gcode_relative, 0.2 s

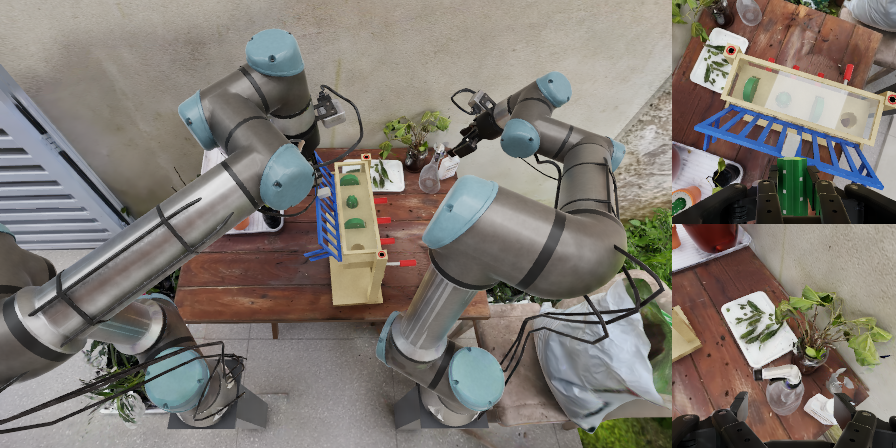R 620 -364 236, 31 39 -87, 84 -54 6, 80. L 368 33 403, 6 -11 -99, -93 -36 -1, 29. Camera -134 -17 1036, 52 0 -85, 0 -100 0

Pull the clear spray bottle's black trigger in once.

T1 G91 G1 X-0.4 Y0.8 Z0.8 A-0.1 B0.0 C0.0 S79.5
T2 G91 G1 X29.5 Y-50.5 Z-2.2 A-0.3 B-0.2 C6.7 S27.9
